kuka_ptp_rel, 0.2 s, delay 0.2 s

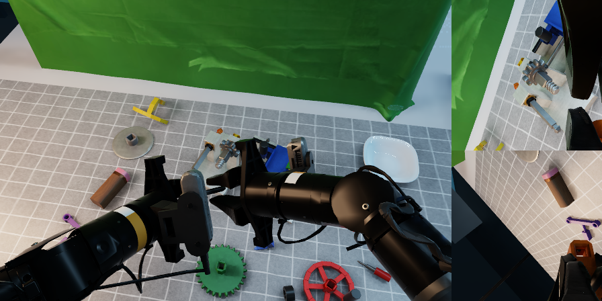R joints 30 92 -78 51 41 60, 318 39 234, 27 75 -60, -67 -30 -68, 20. L joints -41 71 -54 31 23 18, 315 75 221, 73 -38 -57, -68 -28 -68, 20. Camera 93 -7 661, 57 9 -82, 16 -99 0

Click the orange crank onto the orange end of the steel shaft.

R: PTP_REL {A1 -2.84, A2 -5.71, A3 2.97, A4 -3.69, A5 2.24, A6 -3.02}
R: GRIP(20.4)
L: PTP_REL {A1 0.00, A2 0.00, A3 0.00, A4 0.00, A5 0.00, A6 -0.05}
L: GRIP(0.0)
